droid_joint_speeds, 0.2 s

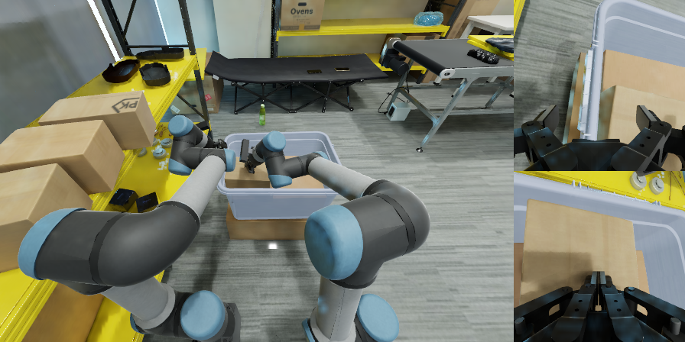R joints -162 -75 102 -151 -76 -68, 581 146 559, 43 40 -81, 90 -9 43, 1. L joints -184 -87 107 -140 -100 -18, 606 292 604, 48 -22 -85, 11 -95 30, 85. Camera -120 77 1240, 69 3 -72, 2 -100 -2

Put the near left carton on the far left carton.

[-0.01, 0.02, 0.01, 0.04, 0.03, -0.01, 1.00, 0.00, 0.00, 0.00, 0.00, 0.00, 0.00, 0.00]
